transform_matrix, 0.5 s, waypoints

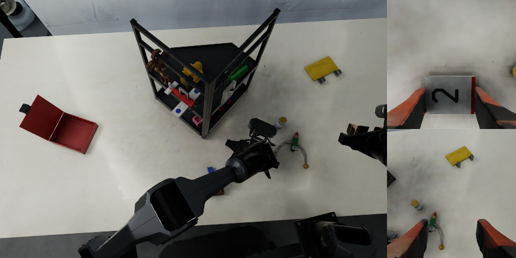R 235 -343 272, 63 -12 -77, -21 -98 -2, 56. L 260 -132 14, 22 -13 -97, -51 -86 0, 51. Camera 73 59 874, 31 -2 -95, -8 -100 -1
right matrix: 0.749 -0.209 0.628 0.235 -0.173 -0.978 -0.119 -0.343 0.639 -0.020 -0.769 0.272; gripper: 0.056
left matrix: 0.830 -0.511 0.224 0.260 -0.495 -0.859 -0.129 -0.132 0.258 -0.004 -0.966 0.014; gripper: 0.051

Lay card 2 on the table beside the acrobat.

right matrix: 0.749 -0.217 0.626 0.235 -0.179 -0.976 -0.124 -0.343 0.638 -0.019 -0.770 0.272
left matrix: 0.826 -0.515 0.229 0.258 -0.498 -0.857 -0.131 -0.135 0.264 -0.006 -0.964 0.016; gripper: 0.048
